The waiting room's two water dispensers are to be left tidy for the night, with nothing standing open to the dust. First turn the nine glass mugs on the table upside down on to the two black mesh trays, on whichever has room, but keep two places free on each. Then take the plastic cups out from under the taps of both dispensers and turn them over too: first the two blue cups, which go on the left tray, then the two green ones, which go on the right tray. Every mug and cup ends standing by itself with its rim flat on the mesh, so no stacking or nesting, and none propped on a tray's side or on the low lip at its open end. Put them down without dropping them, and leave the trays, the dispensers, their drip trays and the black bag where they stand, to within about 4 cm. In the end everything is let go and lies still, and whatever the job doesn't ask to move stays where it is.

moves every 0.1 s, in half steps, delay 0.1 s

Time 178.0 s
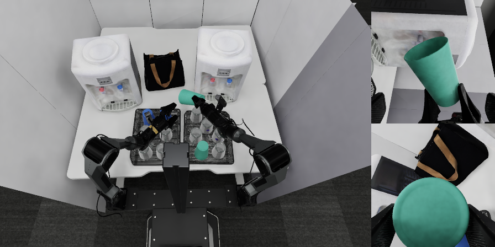C562 R518705393447526580551586506061 L493710380566500575497400502099

R596508535485492407490 L451514510496492504500
R595516525480488413490 L451514514496492504500
R587528514472480420490 L453518516494490504500
R586542510464478426490 L453520516494490506500
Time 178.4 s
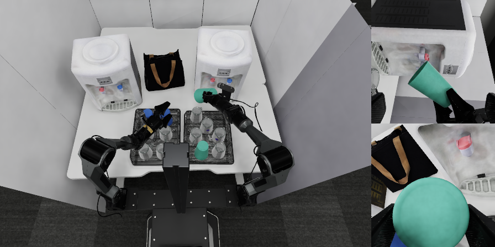C562 R534705401466553578587549504061 L486711382562501578498400503099

R582560502456472430490 L455522518494490506500
R580570496449470435490 L455524518492490506500
R567592491451468447490 L455526518492490506500
R555608487452470457490 L455526520492490506500
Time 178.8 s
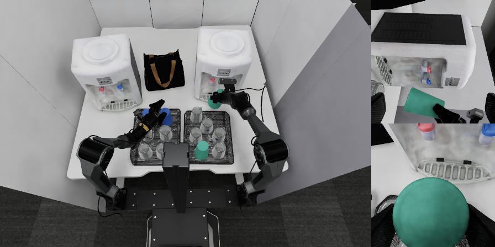C562 R548713403483578560599514510061 L479712385557503582499400504099

R527616489467478474490 L455526522492490506500
R502616492483488487490 L457526522490490505500
R490596495494496496490 L461524520492490506500
R488582497 L467522518492492504500
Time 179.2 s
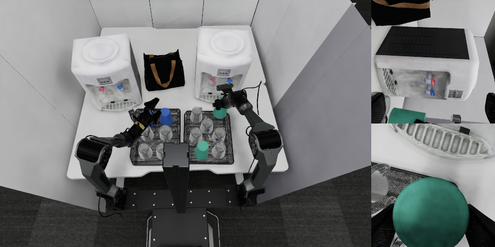C562 R554732402491591541598500522061 L471714389552506585501400507099

R490558497 L475520515494494504500
R488540495 L481520511494496504500
R490522493 L490520505494498504500
R492512494 L494518504494498502500
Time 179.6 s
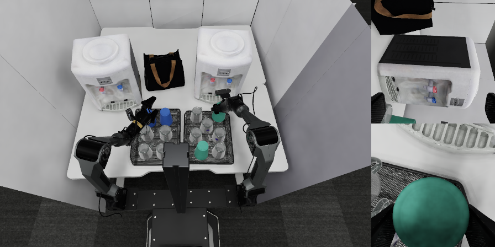C562 R553741402492591541598499522061 L467715391549508587501400508099

R494508494 L496518502
R494508492 L498516502
R494508492 L498516502
R494508492 L498514502
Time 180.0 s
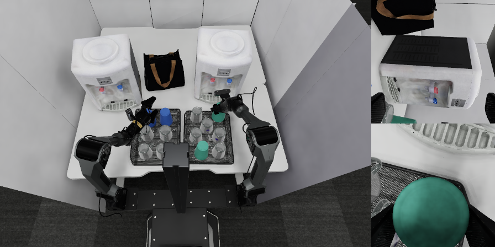C562 R553742402492591541598499522061 L467715391549509587502400509099

R496506494 L498510502
R498504496 L498504502
hold
hold
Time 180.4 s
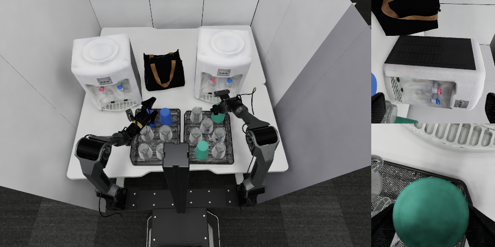C562 R553742402492591541597499522061 L467717391549510587502401511099

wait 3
R500512500
R500524500
R500528500
R500528500
R500520502
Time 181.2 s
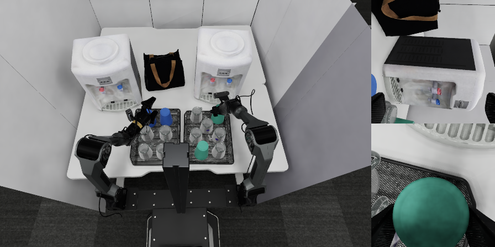C562 R553746401492591540597499522061 L467717391549510587502401511099

R500514502
R500506502
R502506500
R502506498
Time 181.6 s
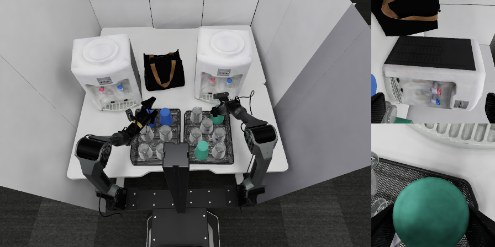C562 R552747402492591541597499522061 L467717391549510587502401511099

R502506498
R502506498
R502506498
R502506498
R502504498
R502504498
R502504498
R500504498
R500504498
R500504498
R500504498
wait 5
R500502498498500500526
R502502498498500500526
R500476498500500500518
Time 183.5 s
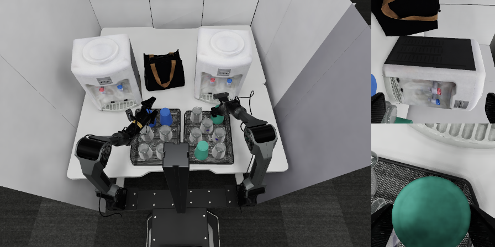C562 R553749401492591540597499522076 L467717391549510587502401511099

R500438504
R500390504
R498352506508500502500
R498350500508500502500
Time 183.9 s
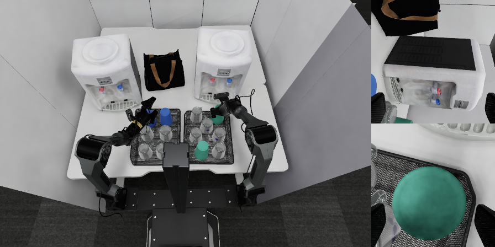C562 R554744400493593537598498522085 L467717391549510587502401511099

R496366494508498504500
R497400490506498504500
R494420492506498504500
R494442498508498502500
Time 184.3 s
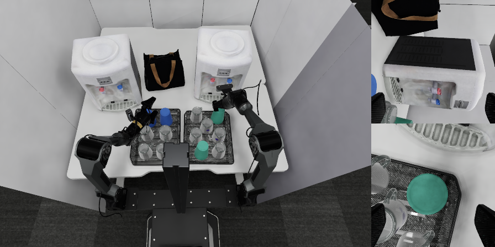C562 R554728399493593537598498522085 L467717391549510587502401511099

R494454504508498502500
R492462506508498504500
R494464508510498505500
R494466508510498505500
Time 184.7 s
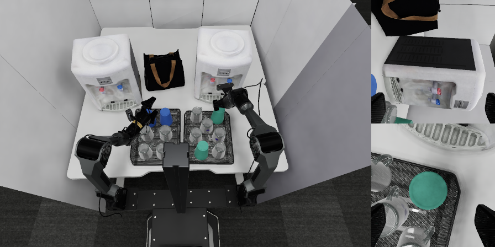C562 R554726398493593537598498522085 L467717391549510587502401511099

R494466508510498503500
R494470508508500502500
R496480506
R496490502
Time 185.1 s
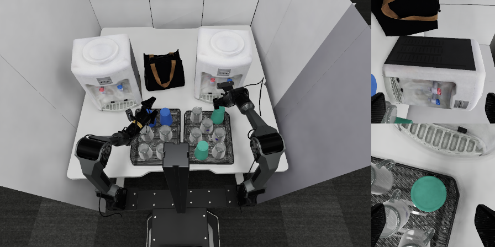C562 R554722399492591540597498522085 L467717391549510587502401511099

hold
hold
hold
hold
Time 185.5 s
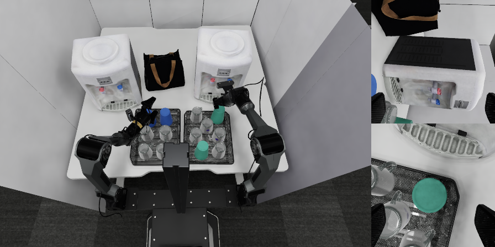C562 R553722399492591540597498523085 L467717391549510587502401511099

hold
hold
hold
hold
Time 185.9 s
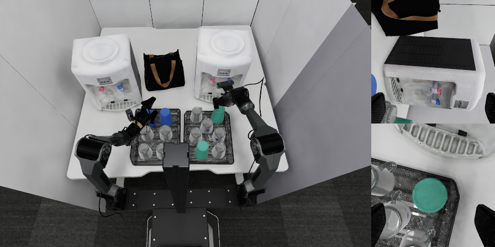C562 R553722399492591540597498523085 L467717391549510587502401511099

hold
hold
hold
hold
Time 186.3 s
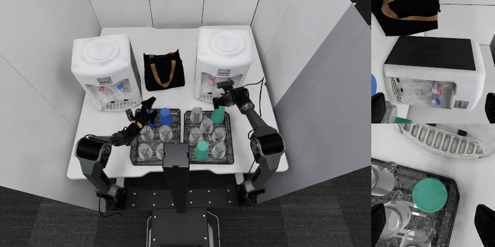C562 R553722399492591540597499522085 L467717391549510587502401511099

hold
hold
hold
hold
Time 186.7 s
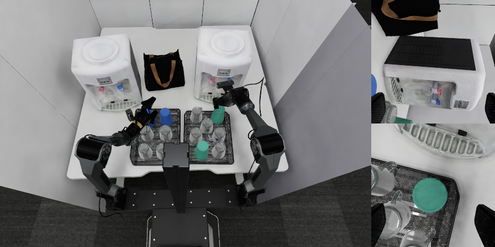C562 R553722399492591540597499522085 L467717391549510587502401511099

done
